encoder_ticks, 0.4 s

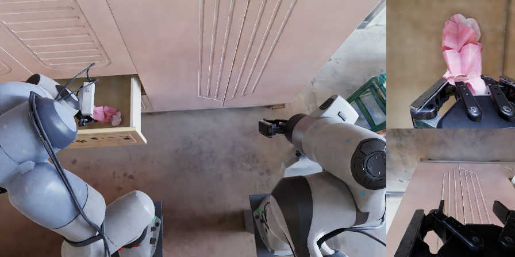R joints 6 -87 11 -164 7 108 8, 247 -202 805, 50 1 -86, -1 100 0, 88. L joints 32 24 -6 -131 -17 149 -49, 460 471 397, 1 -22 -98, -100 -2 0, 30. Camera 31 47 1445, 31 -1 -95, -7 -100 -1
2111,1059,2178,185,2133,3272,2143,88,2417,2326,1979,556,1859,3746,1488,30

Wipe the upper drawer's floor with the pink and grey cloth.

2111,1059,2178,185,2133,3272,2143,88,2405,2331,1991,561,1849,3741,1495,0
